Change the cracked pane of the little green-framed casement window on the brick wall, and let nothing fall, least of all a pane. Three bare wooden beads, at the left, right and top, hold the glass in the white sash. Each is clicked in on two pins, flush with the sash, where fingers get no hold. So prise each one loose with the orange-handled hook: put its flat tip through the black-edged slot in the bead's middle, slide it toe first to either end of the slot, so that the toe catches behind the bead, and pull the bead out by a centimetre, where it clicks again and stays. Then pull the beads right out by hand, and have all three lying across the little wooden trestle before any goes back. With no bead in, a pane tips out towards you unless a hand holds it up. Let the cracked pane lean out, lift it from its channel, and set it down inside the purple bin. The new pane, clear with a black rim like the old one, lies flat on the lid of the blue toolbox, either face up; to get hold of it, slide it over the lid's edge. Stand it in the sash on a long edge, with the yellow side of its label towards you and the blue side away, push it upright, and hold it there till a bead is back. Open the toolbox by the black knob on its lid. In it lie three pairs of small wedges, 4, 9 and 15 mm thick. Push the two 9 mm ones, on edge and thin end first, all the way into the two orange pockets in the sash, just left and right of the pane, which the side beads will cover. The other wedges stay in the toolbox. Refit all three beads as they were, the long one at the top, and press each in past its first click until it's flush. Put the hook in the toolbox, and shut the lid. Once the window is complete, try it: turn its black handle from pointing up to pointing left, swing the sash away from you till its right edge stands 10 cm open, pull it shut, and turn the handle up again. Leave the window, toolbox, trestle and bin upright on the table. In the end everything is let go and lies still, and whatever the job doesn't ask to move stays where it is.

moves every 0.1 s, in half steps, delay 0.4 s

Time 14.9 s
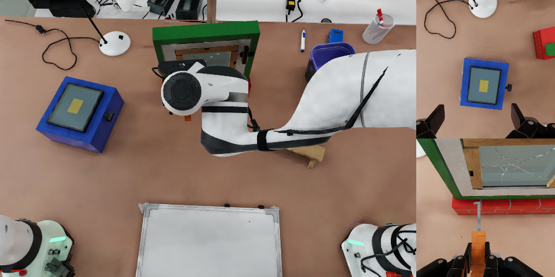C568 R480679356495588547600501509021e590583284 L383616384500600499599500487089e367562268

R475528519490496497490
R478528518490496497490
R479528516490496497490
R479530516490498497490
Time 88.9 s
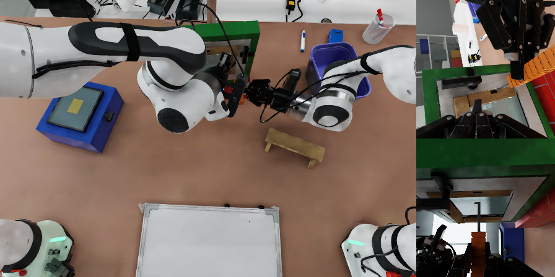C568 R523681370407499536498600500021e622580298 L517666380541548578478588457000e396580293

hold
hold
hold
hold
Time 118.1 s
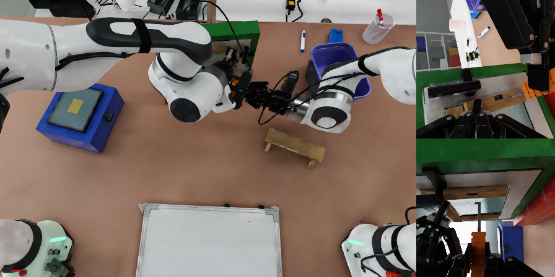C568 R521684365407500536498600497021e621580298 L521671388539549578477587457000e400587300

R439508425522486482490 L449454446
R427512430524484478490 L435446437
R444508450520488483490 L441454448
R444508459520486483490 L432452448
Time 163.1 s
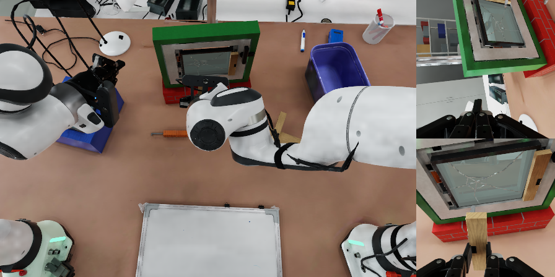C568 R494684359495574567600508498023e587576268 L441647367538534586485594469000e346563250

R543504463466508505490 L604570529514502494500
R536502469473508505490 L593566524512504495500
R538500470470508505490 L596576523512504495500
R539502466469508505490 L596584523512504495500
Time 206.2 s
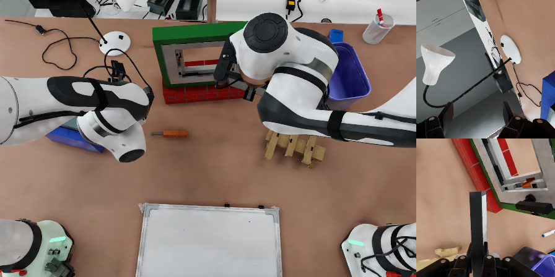C568 R536663359513593535536463585015e613564262 L415679385462522590459583462070e392568272

R597476535502540510490 L427500481472478511500
R593478537504538511490 L431502481473478509500
R594478545504540509490 L432502480471480508500
R596478550504540509490 L435504479470480507500
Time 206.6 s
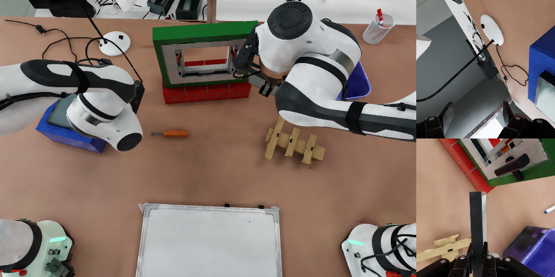C568 R550663360518594530552466578015e618563260 L404678384450530581459575447070e387566272

R593478551503540508490 L439504479469482505500
R592478557503540508490 L444504477468482502500
R591474563505540507490 L447506476469484500500
R588474570505540507490 L452506476468484497500
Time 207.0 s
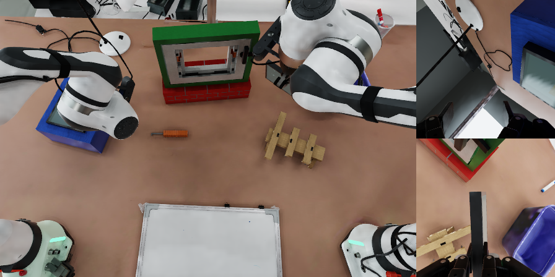C568 R563663364520595523566469568015e621562260 L393678381439537570462564433070e383565271

R562474560506532505490 L468504484477490497500
R562478564505532503490 L470504483476490495500
R563482571505534503490 L472506479474490494500
R573486583504536502490 L468508475470488494500
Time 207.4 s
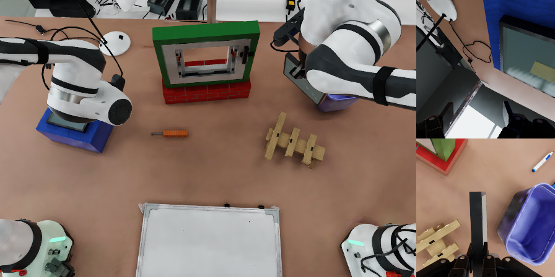C568 R576663370521596517578473556015e622562261 L384679378432546558467551421070e378564271

R562486578504530502490 L475504483478490496500
R567486580504532500490 L474504485477490493500
R571486582504534500490 L475506483475490492500
R578484586504538502490 L472508479470490492500
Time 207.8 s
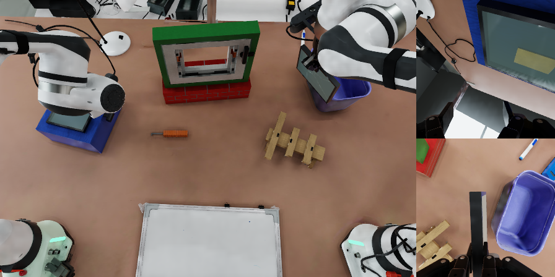C568 R585662374521597512586476545015e623563264 L378681374430554547473541413070e375563270

R567484576504530500490 L478504487479492494500
R572484580504532500490 L479506488479492489500
R574484581504534500490 L480508486478492487500
R582484586504538500490 L479510483472492484500
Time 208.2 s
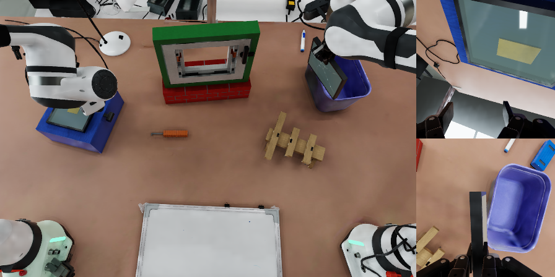C568 R594663381520598507592478533015e621564269 L373682371429561536478529407070e372563270

R571484578505530498490 L483504489479494488500
R552484562506522496490 L481508488476496481500
R531484546507514495490 L483512485470496474500
R516484535507508495490 L482516482466496465500
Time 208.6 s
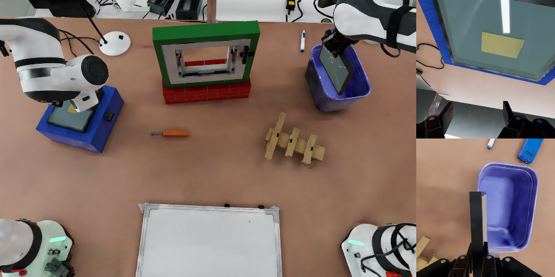C568 R602663388519598502596481521015e620566274 L369684368431568525483518403070e369563269

R514482529509508496490 L481516484466496461500
R515480528509508496490 L481514488469500455500
R515480528509508496490 L483514494472502453500
R514482525506506496490 L486510502480506450500
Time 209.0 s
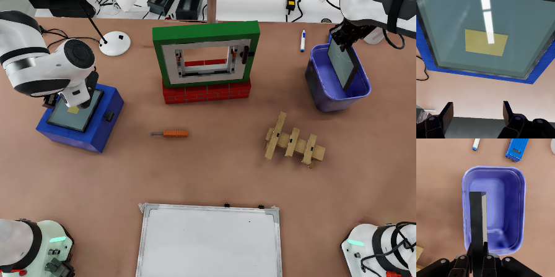C568 R607663392519598500597481515015e619568278 L366686364438578512486505401070e366562269

R514490521504504496490 L485508508487508449500
R513496513 L488504516495508453500e472500484
R510502507 L492504516499508457500e476500486
R506502501 L495504515501508462500
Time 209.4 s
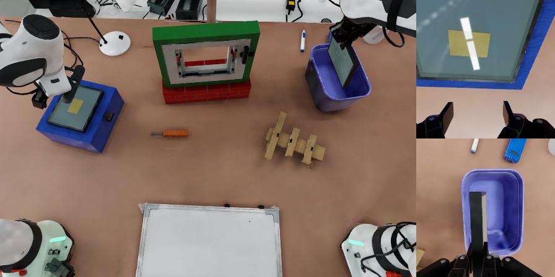C568 R607661394519598501597481512015e619568279 L363690362458591499485492401070e361562267

L498504513503508468500
L501504512503506468500
R499498497 L501504512503506468500
R497498496 L501502512503504472500
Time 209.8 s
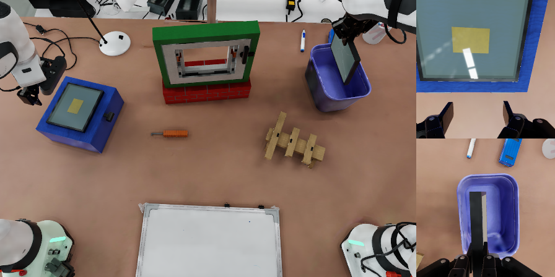C568 R609661396520598502597480511015e618569279 L359690365480598498479493403070e356562266

R497498496 L503502508503504481500
R500498496 L511500505503502490500
R500498496 L516500504501500494500
R502498496 L521500504
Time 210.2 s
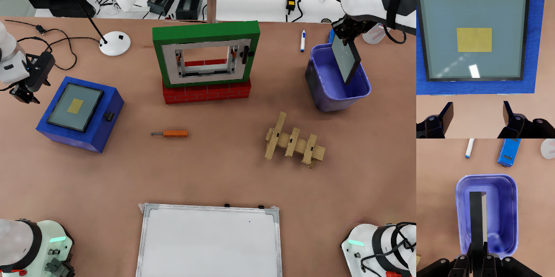C568 R609661396521598502597479511015e618569280 L358691367495600499474498403070e355562266

L519500503
L514500503
L510500503
L505498503
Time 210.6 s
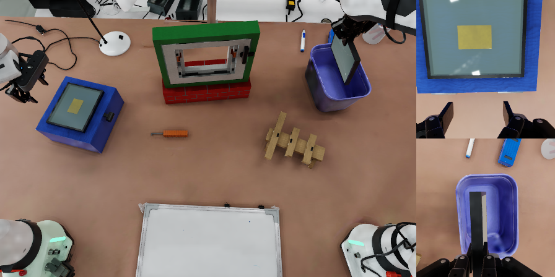C568 R609661396521598502597479511015e618569280 L357691367498600499474499404070e354562266

hold
hold
hold
hold
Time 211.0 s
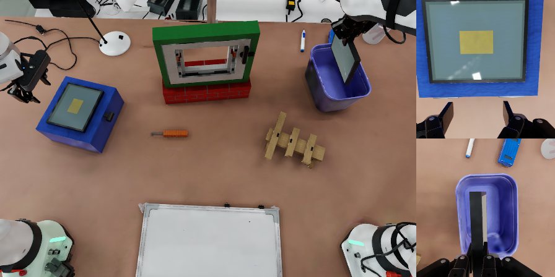C568 R609661396521598502597479511015e618569280 L359691367500600499474499404070e354563266

hold
hold
hold
hold
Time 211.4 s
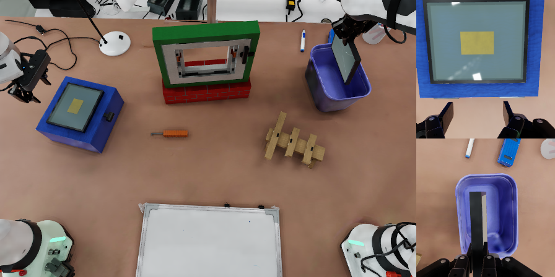C568 R609661396521598502597479511015e618569280 L359691368500600500474500403070e354563266

R507530504502496501490 L499518502
R513558511502494501490 L501538503
R515568514502492501490 L500546504
R515586519502492501490 L494558504499500506500
R515596523502492501490 L489564504499500511500
R512590526502494501490 L486560506498500513500
R508596524502494501490 L484558505498500513500
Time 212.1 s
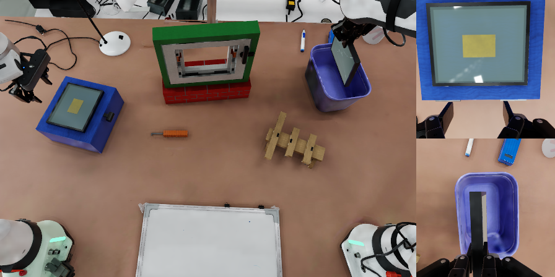C568 R610665395521598502597479511015e618569280 L361692368504600500474502404070e355563266

R504598524 L481554506498500513500
R500588522 L480548504498500513500
R499594520 L483548503498500513500
R499598520 L486548502499500511500
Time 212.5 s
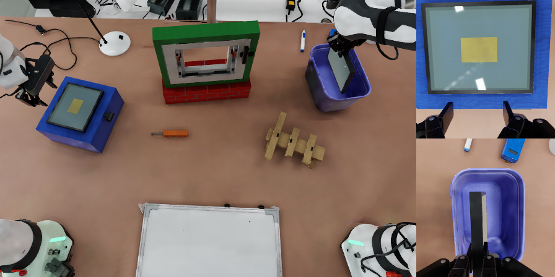C568 R612677395522598503597478513015e617571283 L362698368505600501474502404070e359563270

R498586517 L488544501497500510500
R496576516502500505490 L497538496497500510500
R495564515501500507490 L504530496496500512500
R494554517501500507490 L517524493497500510500
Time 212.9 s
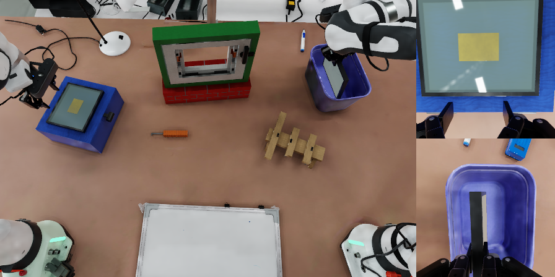C568 R612689396523597503596477514015e615573287 L361702368504600501474502403070e364564273

R493548514501502507490 L527522491498498508500
R495536515501502507490 L536522487498498508500
R493528514501502507490 L545522482497496510500
R493520514503502508490 L552524477497496510500
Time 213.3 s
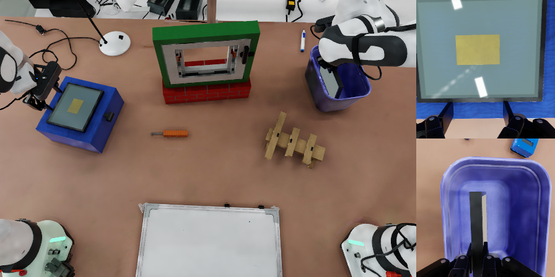C568 R612698396524597503596476515015e613576290 L363704368503600501473502404070e367564275

R493516514503502508490 L554524471497498510500
R493516514503502508490 L552526468498498508500
R496516512501500507490 L549526464497498505500
R500514509 L546524462497498505500
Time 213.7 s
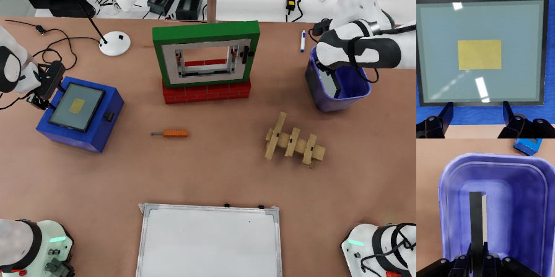C568 R612700396524597503596476516015e612577292 L367703368503600501473502404070e368564275

R501508507 L542524461497498505500
R500502504 L537524461497498505500
L527524464497498505500
L522524464497498505500
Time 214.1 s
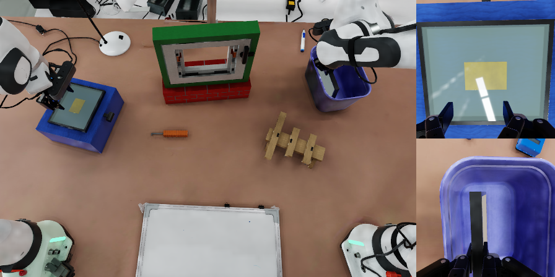C568 R612702398520598504597479514015e613577292 L374703368502600501473502404070e369564274

R500500500 L500500500500500500500
L500500500
L496500500
L496500500
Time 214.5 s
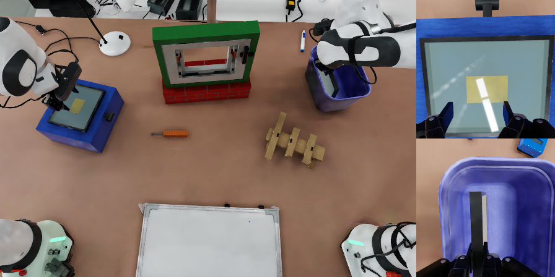C568 R612702398520598504597480515015e613578293 L377703367502600501473501404070e369564274

L496500500
L479490503499498502500
L459478506497496505500
L437480506497496505500
L420484503496498504500
L434490498
L435496497496502504500
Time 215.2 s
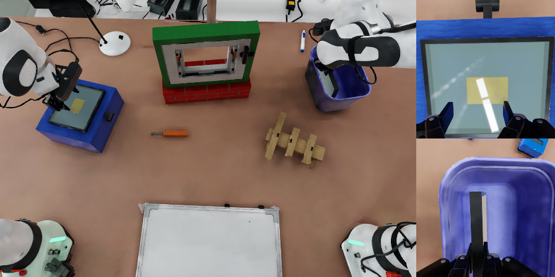C568 R612703398520598504597480515015e613578293 L377703368502600502474502404070e368564274

L442500496497502505500
L446502496497502505500
L454502497497502505500
L466510496497502505500
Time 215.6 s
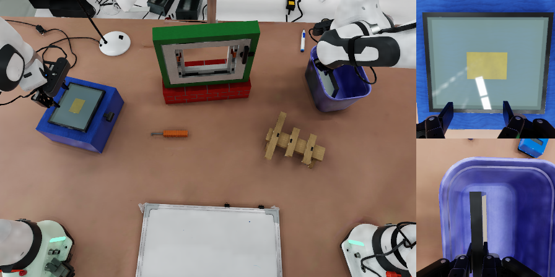C568 R612703398520598504597480515015e613578293 L368701369502600501476502403070e366564274

L475516496497502505500
L481522497
L484524496
L484530496497500505500
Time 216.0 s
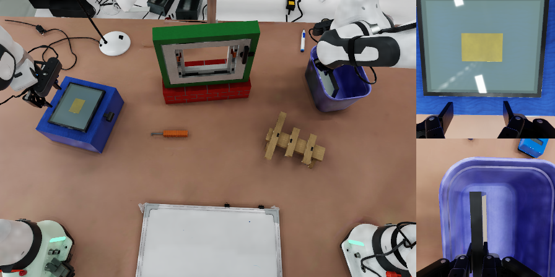C568 R612703398520598504597480515015e613578293 L362701369502600501475502403070e365564273

L481534497496500507500
L480540499497500510500
L479538501497500510500
L481534502496500512500
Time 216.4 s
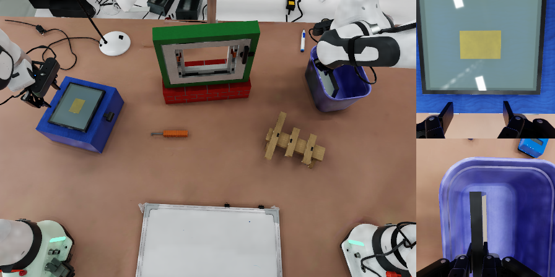C568 R612703398520598504597480515015e613578293 L362701369504600501475502403070e365564274

L481530502497500510500
L481524502499500511500
L480522504499500511500
L481520502497500510500
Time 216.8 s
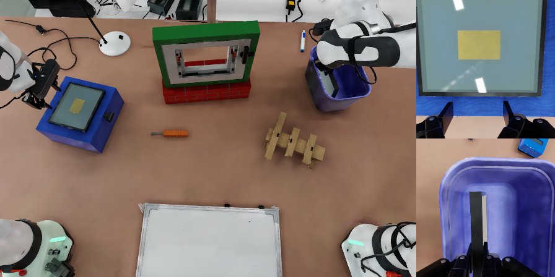C568 R612703398520598504597480515015e613578293 L362703368504600501475502403070e367564275

L484520501498500508500
L488514501499500506500
L494508504
hold
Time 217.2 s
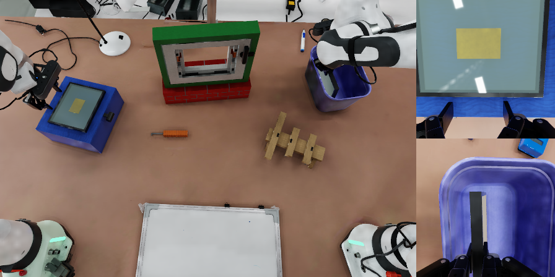C568 R612703398520598504597480515015e613578293 L361704369503600501475501403070e369565276

L503496504
L500500500
hold
hold
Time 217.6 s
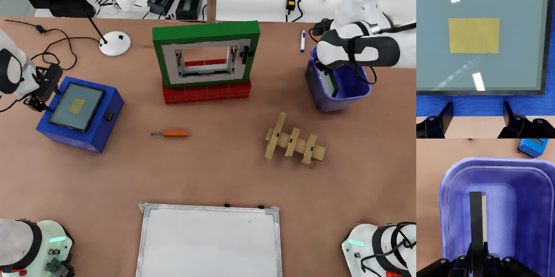C568 R612703398520598504597480515015e613578293 L359707368499600500474500403070e371565278

hold
hold
L507496499500502500500
L513494497
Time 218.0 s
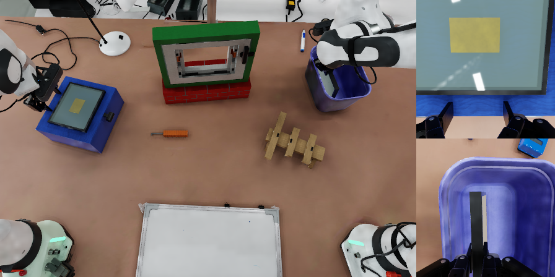C568 R612703398520598504597480515015e613578293 L359707368500600500475500403070e371565278

L521494495
L528492494
L529492492
L534492490
L536492487
L534492486
L533492483
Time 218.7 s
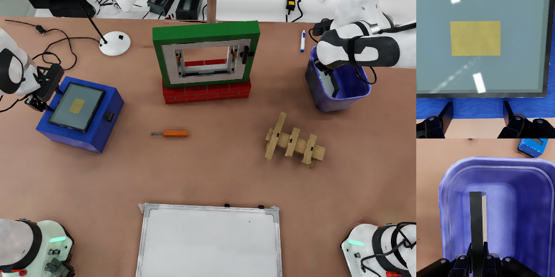C568 R612703398520598504597480515015e613578293 L361707369500600500474500404070e372565278

L537492480
L538492478
L500500500500500500500
L500500500
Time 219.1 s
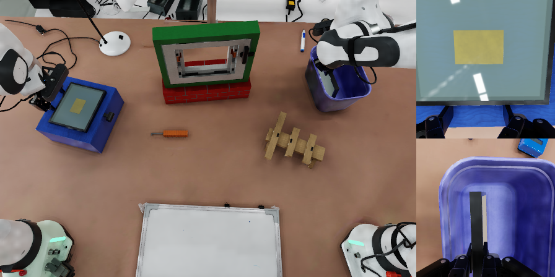C568 R612703398520598504597480515015e613578293 L364707369499600500473500404070e372565278

hold
hold
hold
L498494495
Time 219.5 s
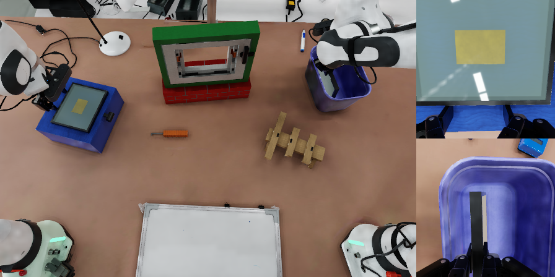C568 R612703398520598504597480515015e613578293 L366707369498600500473500404070e373565278

L500486491499498497500
L508486488
L514486485
L521484484
L529484481
L536484478
L539484475
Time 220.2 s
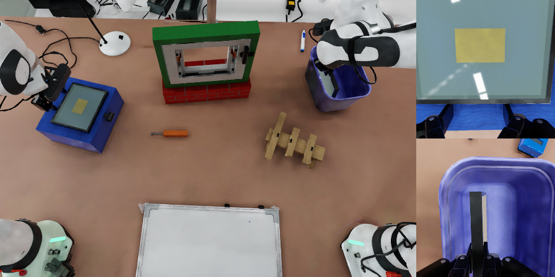C568 R612703398520598504597480515015e613578293 L365707369498600500474500404070e373565278

L545484473
L548486470
L549486469499500493500
L551486465499500493500
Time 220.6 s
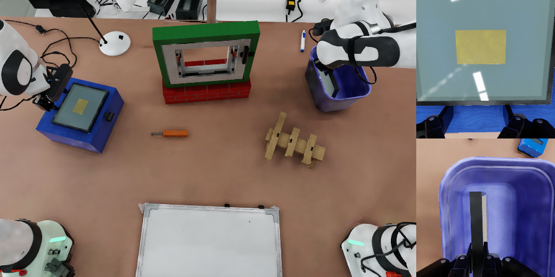C568 R612703398520598504597480515015e613578293 L367707369497600500474499403070e373565278

L552486463499500493500
L554486464499500493500
L554486462500500491500
L554486462500500491500
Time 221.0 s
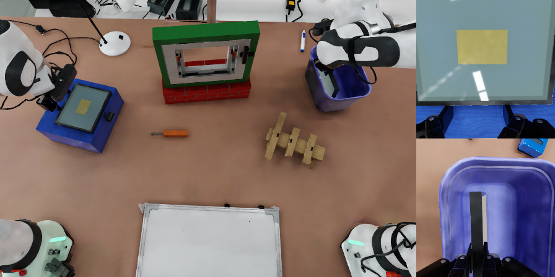C568 R612703398520598504597480515015e613578293 L369707369496600500474499403070e373565277

L552486463500500491500
L546486465499500493500
L544486466499500493500
L543486468499500493500
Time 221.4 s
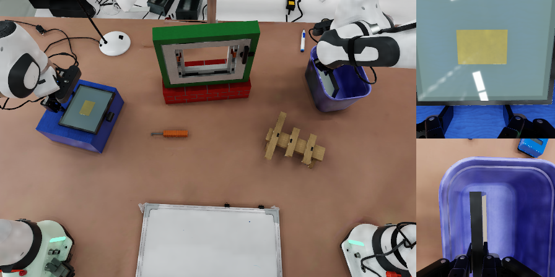C568 R612703398520598504597480515015e613578293 L373707367496600500474499403070e373565277

L544486466499500493500
L544486466499500493500
L539486466499500493500
L536486469499500493500
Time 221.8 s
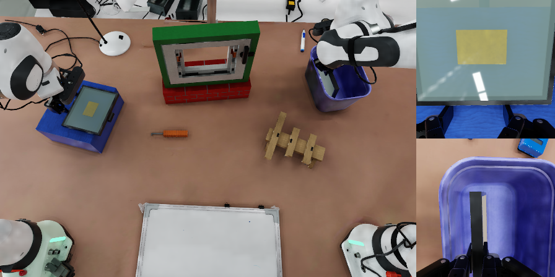C568 R612703398520598504597480515015e613578293 L376707366496600500474499403070e373565276

L531486469499500493500
L529486470499500493500
L527486469499500493500
L526486470499500493500
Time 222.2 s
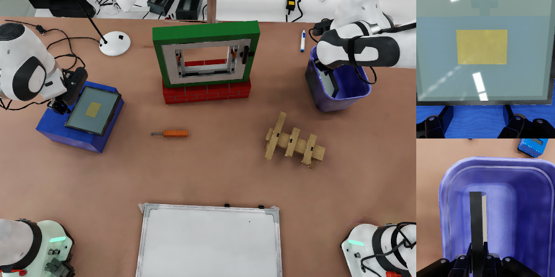C568 R612703398520598504597480515015e613578293 L378707366496600500474499403070e373565276

L525486472500500491500
L521486479500500491500
L515486487499500493500
L507486499
